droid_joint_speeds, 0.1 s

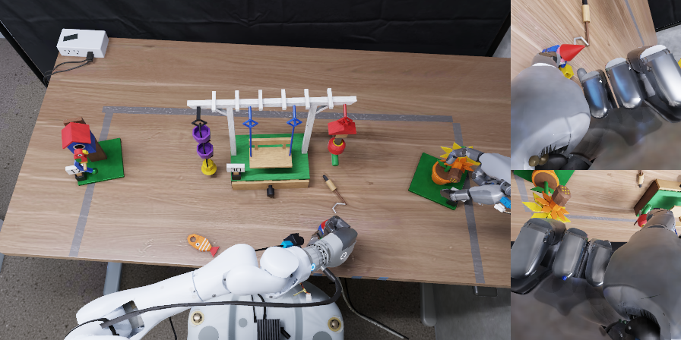R joints -81 -38 44 -125 -9 -2 58, 438 -363 278, 12 52 -85, -95 30 5, 66, tips -54 -127 238, -52 -204 238, -20 -146 137, 1 -146 132, 19 -154 122. L joints 39 26 64 -124 121 -39 -32, 380 -139 65, 74 11 -66, 15 -99 1, 33, tips -35 149 233, -34 190 234, -8 146 136, 12 148 130, 31 153 121. Camera 26 25 1133, 43 2 -90, 5 -100 0

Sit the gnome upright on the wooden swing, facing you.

[0.00, 0.00, 0.00, 0.00, 0.00, 0.00, 0.00, 0.28, 0.000, 0.000, 0.000, 0.000, 0.000, 0.000, 0.000, 0.000, 0.000, 0.000, 0.000, 0.000, 0.000, 0.000, 0.000, -0.03, 0.00, 0.01, 0.12, 0.05, 0.07, 0.11, 0.63, 0.000, 0.000, 0.000, 0.000, 0.000, 0.000, 0.000, 0.000, 0.000, 0.000, 0.000, 0.000, 0.000, 0.000, 0.000]
